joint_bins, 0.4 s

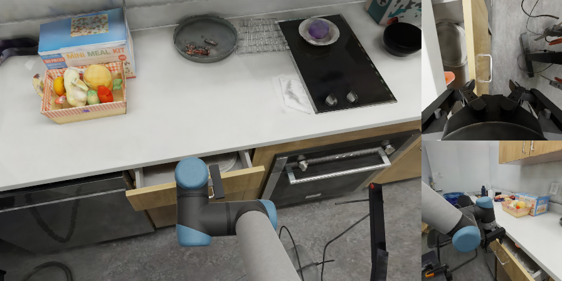R joints -205 -84 133 -150 -89 82, 459 -60 -29, 17 -5 -98, -94 28 -18, 85. Camera 129 55 891, 45 -24 -86, -47 -88 0

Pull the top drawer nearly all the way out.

132 139 106 150 126 132 255
